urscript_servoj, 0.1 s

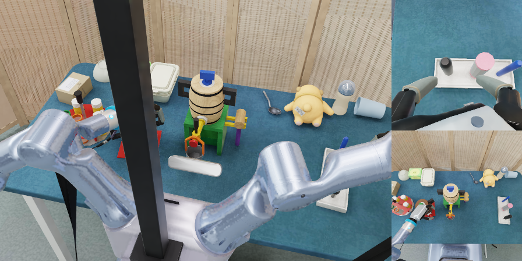R joints 27 -48 -11 -66 -99 61 76, 372 -482 207, 4 61 -79, 100 -7 -1, 49, tips 3 65 133, 5 135 140, -7 87 84, -25 86 81, -44 91 80. L joints 5 -93 -58 -124 14 23 86, 354 147 183, 0 -70 -72, 99 -8 8, 50, tips -1 59 137, 1 130 146, 11 83 87, 29 84 82, 48 90 80. Camera -438 -171 1050, 67 17 -72, 24 -97 0
servoj([0.4709, -0.8368, -0.1905, -1.1506, -1.7272, 1.0659, 1.3190]) # right
rq_move(128) # right
set_thumb([0.003, 0.065, 0.133]) # right
set_index([0.005, 0.135, 0.140]) # right
set_middle([-0.007, 0.087, 0.084]) # right
set_ring([-0.025, 0.086, 0.081]) # right
set_little([-0.044, 0.091, 0.080]) # right
servoj([0.0857, -1.6232, -1.0090, -2.1588, 0.2431, 0.4094, 1.5082]) # left
rq_move(125) # left
set_thumb([-0.001, 0.059, 0.137]) # left
set_index([0.001, 0.130, 0.146]) # left
set_middle([0.011, 0.083, 0.087]) # left
set_ring([0.029, 0.084, 0.082]) # left
set_little([0.048, 0.090, 0.080]) # left

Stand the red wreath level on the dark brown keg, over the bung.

servoj([0.4683, -0.8261, -0.1931, -1.1552, -1.7325, 1.0720, 1.3242]) # right
rq_move(111) # right
set_thumb([0.003, 0.066, 0.133]) # right
set_index([0.005, 0.134, 0.140]) # right
servoj([0.0803, -1.4967, -1.0631, -2.1641, 0.1912, 0.3702, 1.4855]) # left
rq_move(131) # left
